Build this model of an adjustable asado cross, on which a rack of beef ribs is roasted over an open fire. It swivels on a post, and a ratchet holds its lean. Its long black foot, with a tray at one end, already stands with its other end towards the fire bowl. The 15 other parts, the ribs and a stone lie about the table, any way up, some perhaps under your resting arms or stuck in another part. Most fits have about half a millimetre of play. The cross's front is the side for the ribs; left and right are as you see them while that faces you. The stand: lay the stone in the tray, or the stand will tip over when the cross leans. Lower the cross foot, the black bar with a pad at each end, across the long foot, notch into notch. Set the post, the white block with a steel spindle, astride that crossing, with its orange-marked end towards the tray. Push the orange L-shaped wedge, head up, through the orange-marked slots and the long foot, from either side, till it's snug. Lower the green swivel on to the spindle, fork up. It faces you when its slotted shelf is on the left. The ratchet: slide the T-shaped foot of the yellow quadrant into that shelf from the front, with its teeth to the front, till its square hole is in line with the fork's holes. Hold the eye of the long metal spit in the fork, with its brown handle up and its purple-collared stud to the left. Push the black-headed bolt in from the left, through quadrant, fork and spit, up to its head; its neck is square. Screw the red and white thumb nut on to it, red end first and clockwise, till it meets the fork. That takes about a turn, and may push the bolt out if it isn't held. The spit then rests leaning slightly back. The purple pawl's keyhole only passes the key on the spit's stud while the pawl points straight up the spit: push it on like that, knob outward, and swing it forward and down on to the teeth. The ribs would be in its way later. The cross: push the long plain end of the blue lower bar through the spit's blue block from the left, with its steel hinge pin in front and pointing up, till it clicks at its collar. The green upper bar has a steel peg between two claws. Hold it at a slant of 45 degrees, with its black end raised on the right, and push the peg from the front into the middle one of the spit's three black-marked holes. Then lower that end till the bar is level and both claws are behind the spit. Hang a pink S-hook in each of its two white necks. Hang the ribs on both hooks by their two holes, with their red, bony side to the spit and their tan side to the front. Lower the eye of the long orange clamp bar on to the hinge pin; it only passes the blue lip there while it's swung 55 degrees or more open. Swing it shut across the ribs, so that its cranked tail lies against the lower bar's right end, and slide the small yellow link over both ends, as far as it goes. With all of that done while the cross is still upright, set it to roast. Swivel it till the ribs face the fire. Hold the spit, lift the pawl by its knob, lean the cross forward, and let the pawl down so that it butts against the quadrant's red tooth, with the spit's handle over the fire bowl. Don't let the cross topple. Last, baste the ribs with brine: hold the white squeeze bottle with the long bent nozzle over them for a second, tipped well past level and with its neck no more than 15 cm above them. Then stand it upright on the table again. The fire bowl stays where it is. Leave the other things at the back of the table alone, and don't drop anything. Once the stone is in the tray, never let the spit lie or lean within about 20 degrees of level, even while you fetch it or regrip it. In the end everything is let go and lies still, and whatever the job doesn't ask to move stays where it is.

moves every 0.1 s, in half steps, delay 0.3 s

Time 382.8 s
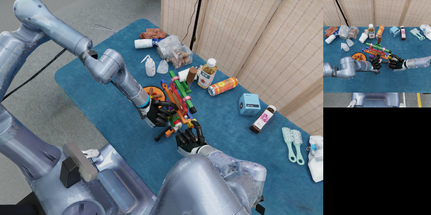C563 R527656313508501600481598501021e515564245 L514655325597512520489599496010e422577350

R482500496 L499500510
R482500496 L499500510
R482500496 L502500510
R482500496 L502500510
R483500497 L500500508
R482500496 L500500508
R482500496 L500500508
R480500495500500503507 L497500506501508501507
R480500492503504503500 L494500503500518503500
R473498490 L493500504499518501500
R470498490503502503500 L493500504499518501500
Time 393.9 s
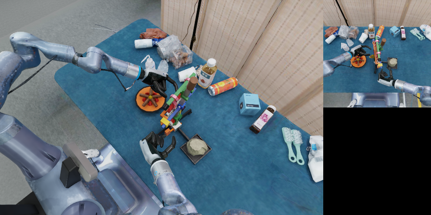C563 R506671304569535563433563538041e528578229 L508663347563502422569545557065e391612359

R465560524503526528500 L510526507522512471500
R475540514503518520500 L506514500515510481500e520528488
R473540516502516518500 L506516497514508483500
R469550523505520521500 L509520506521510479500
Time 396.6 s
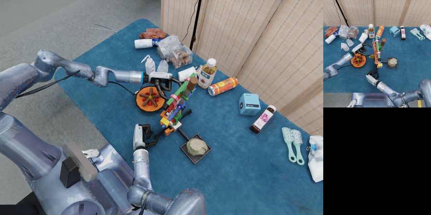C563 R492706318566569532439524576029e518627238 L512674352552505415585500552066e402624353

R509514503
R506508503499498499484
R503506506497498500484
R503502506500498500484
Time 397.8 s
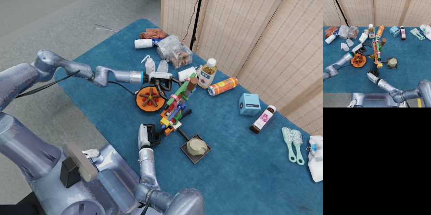C563 R496710320565569532438524575010e518628238 L512674352552505415585500552066e402624353

R491498486500490500494
R493498487500490500494
R494498492500494500494
R494498497
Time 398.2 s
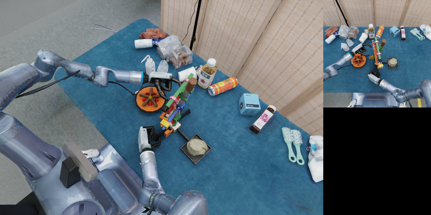C563 R496710318563569536434524571010e519626237 L512674352552505415585500552066e402624353

R496498499
R496498499
R496498499
R497498500
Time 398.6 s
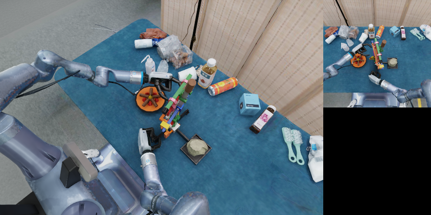C563 R496710316562569537432524569010e520625237 L512674352552505415585500552066e402624353

R497498500
hold
R499500501501500499514
R499500501501500499512
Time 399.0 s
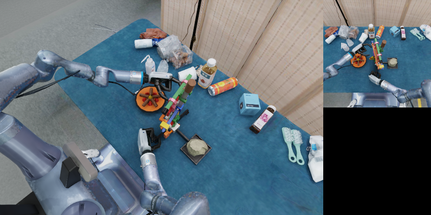C563 R495710316562569537432524569010e520625236 L512674352552505415585500552066e402624353

R499500501500500500508
hold
hold
hold
R497496494500500500522
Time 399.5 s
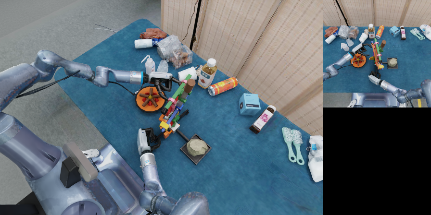C563 R495710316562569538432524569012e520626236 L512674352552505415585500552066e402624353

R494490489500500500522
R481470476500500500514
R473454465503502500506
R481430451511504503511
R499414438520504503510
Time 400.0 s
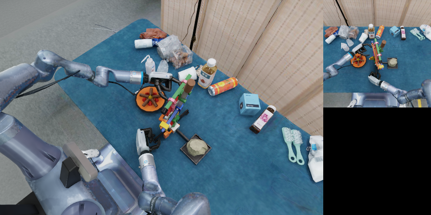C563 R493708315562568539431524569029e521625235 L512674352552505415585500552066e402624353

R509406433525504503513
R508406432525504503510
R508404435527504501508
R508402438527502501505
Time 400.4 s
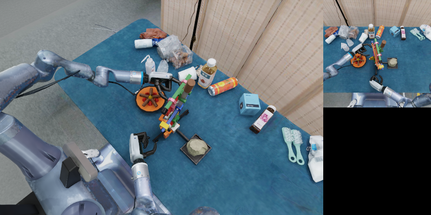C563 R489692305562564545431516571038e525621227 L512674352552505415585500552066e402624353

R509398445525502500500
R509394453527502498500
R512390473527500498500
R514388486528498497500
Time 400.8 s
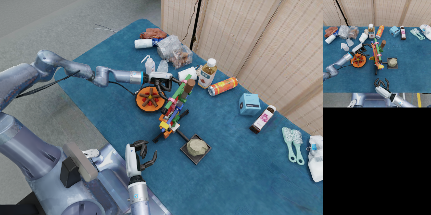C563 R490672293562555556432501573043e528617214 L512674352552505415585500552066e402624353

R518388507527496495500
R520390522525494494500
R527394541527492490500
R532400551527492487500
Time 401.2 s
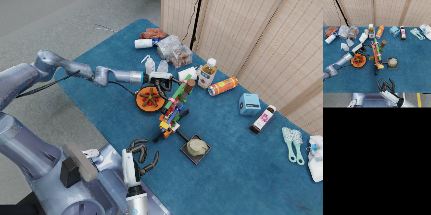C563 R492649289562542567431487572043e529609208 L512674352552505415585500552066e402624353

R545414560525492483500
R557424567522490480500
R559448563518492479500
R552466553514494480500e499482521
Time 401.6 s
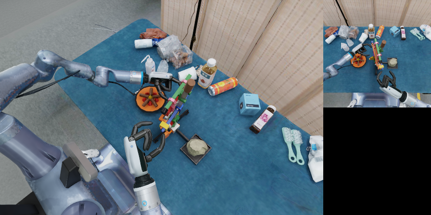C563 R497629297559525576426479564043e531597212 L512674352552505415585500552066e402624353

R543480545510494484500e499496516
R534484534508496486500
R526490528507498490500
R520494525506498494500
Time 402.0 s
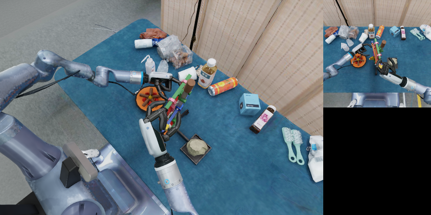C563 R508620309557509582420481557044e531589218 L512674352552505415585500552066e402624353

R519494521
R516496518503498497500
R514496514
R511498511501500496500
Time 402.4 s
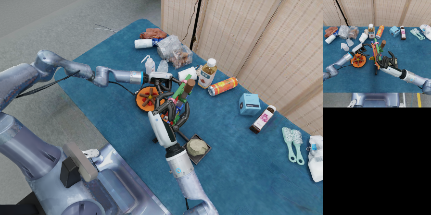C563 R513617315555502583418484555044e531590221 L512674352552505415585500552066e402624353

R510498510
R510498513501500499500
R510498513501498499500
R509500508
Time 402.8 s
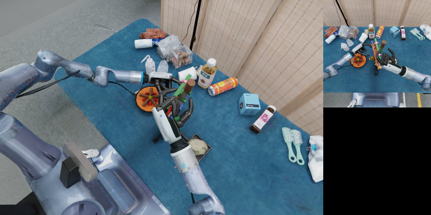C563 R515617317555500584417485554044e531590223 L512674352552505415585500552066e402624353

R504500501
hold
hold
hold
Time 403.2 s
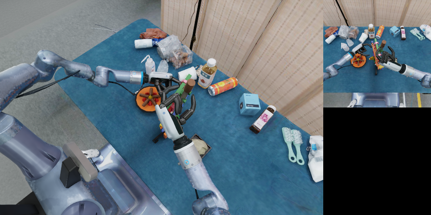C563 R517616319554499584417485553044e531590224 L512674352552505415585500552066e402624353

R507500510
R513500518
R512500517
R510502513
R509502511
R510502513
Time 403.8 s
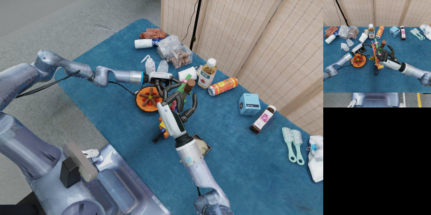C563 R518616321554499584417485553044e531591225 L512674352552505415585500552066e402624353

R509502514499502499500
R504500513499502499477
R500498511499500499477
R500498508500500500464
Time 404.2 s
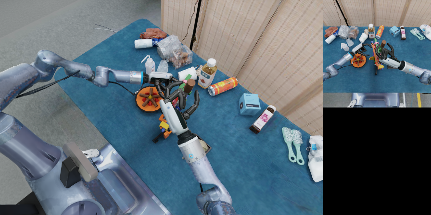C563 R520616323554499584417485553044e530591227 L512674352552505415585500552066e402624353

R501498504500502500477
R501500501500502500482
R501500501500500500482
R501500501500500500482
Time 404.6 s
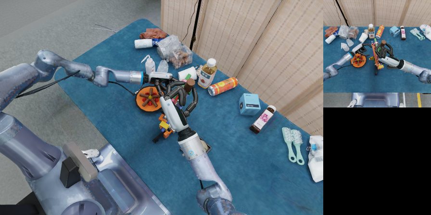C563 R520616325554499584417485553023e530591228 L512674352552505415585500552066e402624353

hold
hold
hold
hold
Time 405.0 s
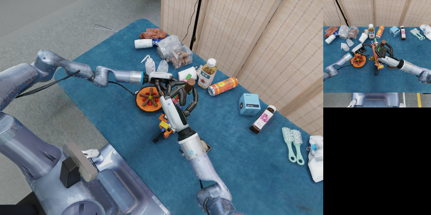C563 R520616325554500584417485554023e530591228 L512674352552505415585500552066e402624353

R499500496500512500490
R496500493500522500490
R497500492499526501490
R497500492500526503490
R497500492500526503490
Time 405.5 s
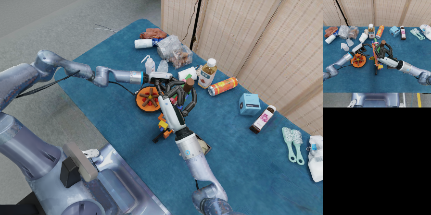C563 R519616325559498581420486558023e530591227 L512674352552505415585500552066e402624353

R497500492500528503490
R496500493500528503490
R496500493501528504490
R499500496501516504490
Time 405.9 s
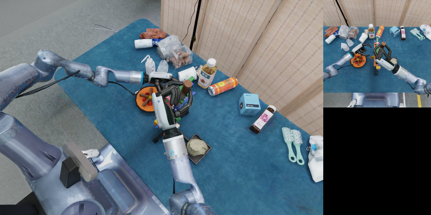C563 R518616324573498569432486572023e531593226 L512674352552505415585500552067e402624353

R503500497501504504490
hold
hold
hold
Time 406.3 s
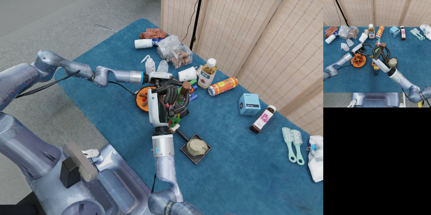C563 R517616323582498557443486581023e530598227 L512674352552505415585500552067e402624353

L504496487511502508500
L510494473521506515500
L512486473524506518500
L512492476526504519500
L512494476516502513500
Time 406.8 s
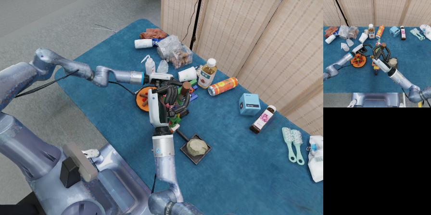C563 R517616323582499557443485581023e531598227 L513674349550512414586501550067e400623354

L511500480506500508500
L508506483503500506500
L506502489
L503504491
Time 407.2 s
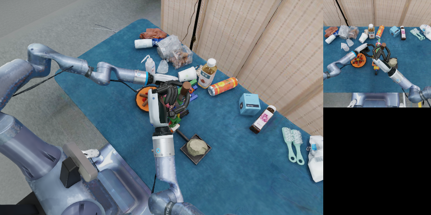C563 R517616323582499558443485581023e531598227 L515672344545530416588502548067e398620355

L504506490
L507506487
L506504489
L507504496500500500476
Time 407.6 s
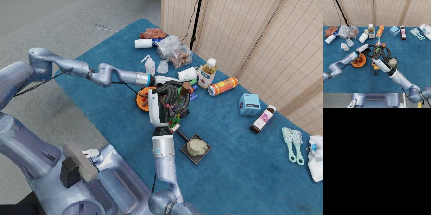C563 R517616323582499558443485581023e531598227 L517673341544532416588503548067e398623354

L508504500500500500476
L506502500500500500482
hold
hold
